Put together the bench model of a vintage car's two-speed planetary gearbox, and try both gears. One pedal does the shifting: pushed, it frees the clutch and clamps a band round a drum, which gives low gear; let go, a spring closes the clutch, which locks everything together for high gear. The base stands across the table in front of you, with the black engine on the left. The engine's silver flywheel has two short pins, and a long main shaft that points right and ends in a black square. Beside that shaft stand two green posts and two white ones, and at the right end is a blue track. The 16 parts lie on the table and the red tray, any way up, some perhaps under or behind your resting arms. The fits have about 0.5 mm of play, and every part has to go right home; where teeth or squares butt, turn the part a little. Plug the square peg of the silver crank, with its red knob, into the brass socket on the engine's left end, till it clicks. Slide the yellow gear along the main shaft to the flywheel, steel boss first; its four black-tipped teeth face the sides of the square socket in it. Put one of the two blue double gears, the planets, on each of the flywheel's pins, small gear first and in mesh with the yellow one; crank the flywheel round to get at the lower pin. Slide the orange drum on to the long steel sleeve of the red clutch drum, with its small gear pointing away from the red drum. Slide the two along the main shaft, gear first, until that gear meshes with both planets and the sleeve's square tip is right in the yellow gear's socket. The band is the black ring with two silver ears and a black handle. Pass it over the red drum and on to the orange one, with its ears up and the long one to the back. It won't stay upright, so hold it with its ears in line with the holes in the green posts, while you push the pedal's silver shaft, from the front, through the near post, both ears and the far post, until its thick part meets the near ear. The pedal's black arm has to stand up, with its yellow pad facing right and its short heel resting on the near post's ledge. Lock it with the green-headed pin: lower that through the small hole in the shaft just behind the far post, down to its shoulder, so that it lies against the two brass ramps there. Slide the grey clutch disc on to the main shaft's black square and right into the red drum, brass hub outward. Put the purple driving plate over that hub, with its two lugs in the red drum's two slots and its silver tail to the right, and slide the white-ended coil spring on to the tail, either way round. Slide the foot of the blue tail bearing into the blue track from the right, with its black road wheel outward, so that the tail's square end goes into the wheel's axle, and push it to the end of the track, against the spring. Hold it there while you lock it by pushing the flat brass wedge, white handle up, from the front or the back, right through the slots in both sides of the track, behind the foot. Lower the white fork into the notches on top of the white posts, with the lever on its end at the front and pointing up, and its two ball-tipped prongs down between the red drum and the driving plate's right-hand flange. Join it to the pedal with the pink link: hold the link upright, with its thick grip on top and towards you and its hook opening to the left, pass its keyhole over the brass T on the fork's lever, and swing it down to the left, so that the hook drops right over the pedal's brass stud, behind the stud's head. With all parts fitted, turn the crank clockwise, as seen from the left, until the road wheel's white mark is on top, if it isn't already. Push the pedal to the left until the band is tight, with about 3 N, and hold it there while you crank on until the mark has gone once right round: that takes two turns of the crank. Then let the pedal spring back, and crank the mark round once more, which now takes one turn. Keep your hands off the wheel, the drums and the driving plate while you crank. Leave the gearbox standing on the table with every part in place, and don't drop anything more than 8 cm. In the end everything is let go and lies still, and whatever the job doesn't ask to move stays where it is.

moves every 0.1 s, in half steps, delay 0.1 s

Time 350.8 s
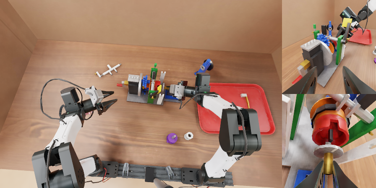C567 R537697345419545537510447584014 L474673321589513543543499410040

R494488504
R499488506
R501490508
R501494506
R500496504
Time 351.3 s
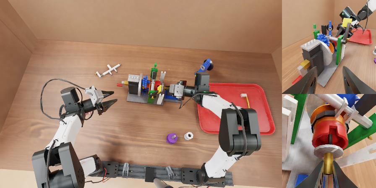C567 R535696345417543536509447585014 L474673321589513543543499410040

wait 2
R498500502
R496500504
R494500504
R492500505
R494502502
R496502502
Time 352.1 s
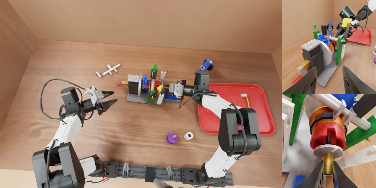C567 R535695345417542536509447584014 L474673321589513543543499410040

R498504502
R500504502
R500504502
R500504502
R500504502
R502504502
hold
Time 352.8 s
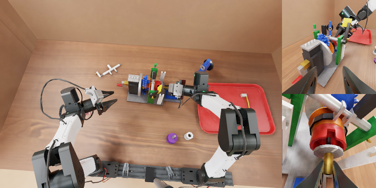C567 R534695345417542536509447584014 L474673321589513543543499410040

hold
hold
R498502500
R496502500
R494502499
R492502499
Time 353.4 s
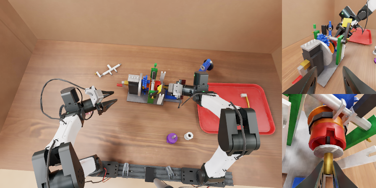C567 R534695346417542537510446584014 L474673321589513543543499410040

R492502499
R492502499
R490502497
R488502497
R486502495
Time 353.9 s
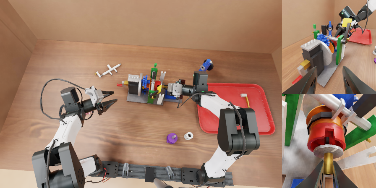C567 R534695346418543537510446584014 L474673321589513543543499410040

R482502496
R481502494
R483502493
R483500491
R483500491
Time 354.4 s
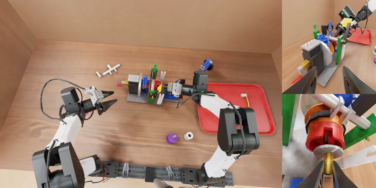C567 R534696347418543538511446584014 L474673321589513543543499410040

R483500491
R483500491
R483500491
R483500491
R485500491
R487500491
R491500489
R493500489
R493500489
R493500487
R493500487
R493500487
R493500487
R493500487
R493500487
R493500487
R495500486
R495500488
R495500488
R495498490
R495496490
R495496492
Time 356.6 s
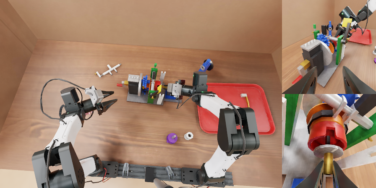C567 R534696346418543538510447584014 L474673321589513543543499410040

R496494494
R496494494
R496494496
R496492496
R496492498
R496492498
R496492498
R496492498
R496492498
R496492500
R498490500
R498490500
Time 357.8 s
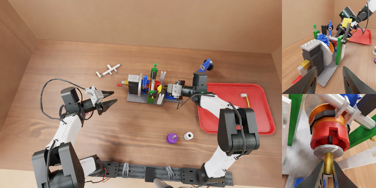C567 R534697345418544537510448585014 L474673321589513543543499410040

R498490502
R496490504
R496488504
R498488504
R498488504
R497488506
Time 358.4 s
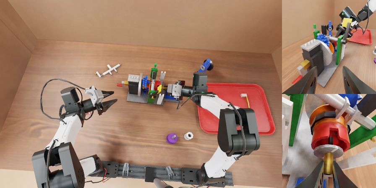C567 R534696345418544537510448585014 L474673321589513543543499410040

R497488506
R499488506
R499488506
R499488506
R499488506
R499488506
R499488506
R501488506
R501488506
R502488506
R504488506
R504490506
R505490508
